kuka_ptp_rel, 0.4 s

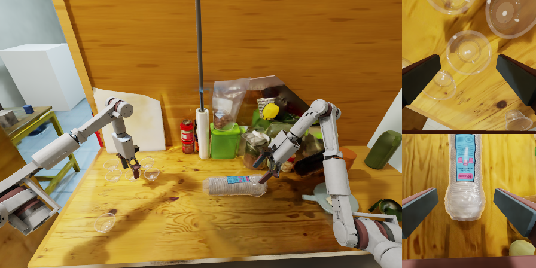R joints 152 -82 -88 -65 36 126 -77, 631 -231 89, 0 45 -89, 100 2 0, 77. L joints -147 -81 137 -70 -45 107 3, 701 277 39, 0 0 -100, -69 -72 0, 77. Torso joints 429. Base. Camera 109 0 623, 83 -2 -55, -2 -100 0

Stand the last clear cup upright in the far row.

R: GRIP(78.2)
L: PTP_REL {A1 -0.57, A2 -0.72, A3 -1.62, A4 -0.13, A5 1.04, A6 1.40, A7 0.29}
L: GRIP(78.1)
